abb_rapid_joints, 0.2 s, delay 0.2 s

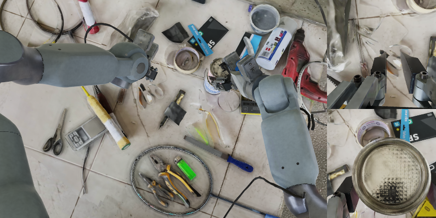R joints -28 81 -12 51 1 -29 -36, 598 28 118, 32 50 -80, 84 -54 0, 68. L joints -12 -50 92 -81 -125 20 -31, 515 228 134, 27 -3 -96, -9 -100 0, 19. Camera 110 28 1452, 23 8 -97, 34 -94 0
T_ROB_R: MoveAbsJ [-28.3,80.7,-12.1,50.8,0.8,-29.0,-36.1], vmax, fine, tool0;
T_ROB_R: g_MoveTo 67.6;
T_ROB_L: MoveAbsJ [-12.0,-49.8,91.6,-80.5,-125.1,19.6,-31.3], vmax, fine, tool0;
T_ROB_L: g_MoveTo 18.6;

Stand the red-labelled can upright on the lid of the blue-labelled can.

T_ROB_R: MoveAbsJ [-26.8,80.8,-16.0,48.0,4.7,-27.4,-34.0], vmax, fine, tool0;
T_ROB_R: g_MoveTo 26.8;
T_ROB_L: g_MoveTo 19.3;
